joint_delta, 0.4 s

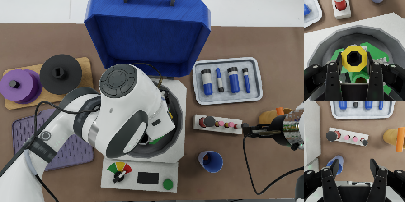R joints 55 -25 -38 -122 -16 101 21, 448 -319 272, 0 0 -100, 7 -100 0, 67. L joints -29 15 -13 -94 -17 115 75, 491 -47 203, -12 -32 -94, -95 30 2, 43. Camera 444 9 851, 16 -2 -99, 0 -100 2

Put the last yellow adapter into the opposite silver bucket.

R500500500500500500500499 L500501500482497518506460
